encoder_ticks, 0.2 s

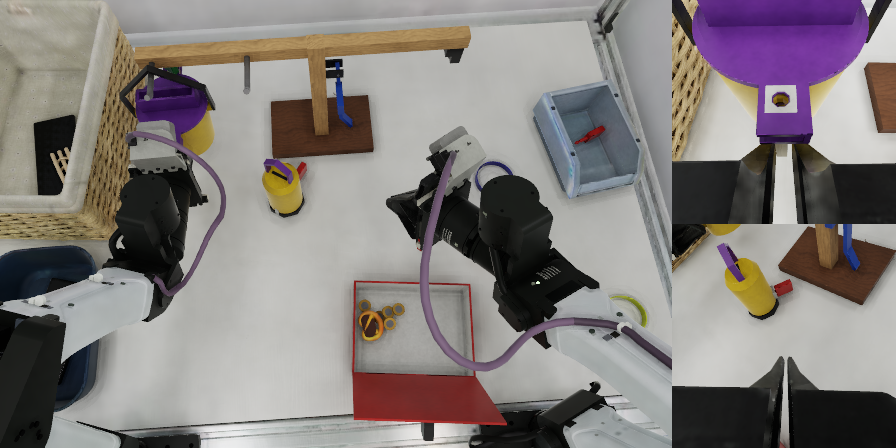R joints 25 74 34 19 -15 9, 323 -102 163, 73 60 -34, 56 -80 -22, 0. L joints -18 100 36 49 -18 -6, 437 219 108, 97 1 -25, 2 -100 2, 8. Camera 68 -4 811, 33 -1 -94, -7 -100 -1
2327,2891,2440,2265,1877,2146,0,1846,3184,2461,2609,1848,1980,8

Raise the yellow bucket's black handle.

2327,2891,2440,2265,1877,2146,0,1853,3206,2435,2659,1862,1991,0
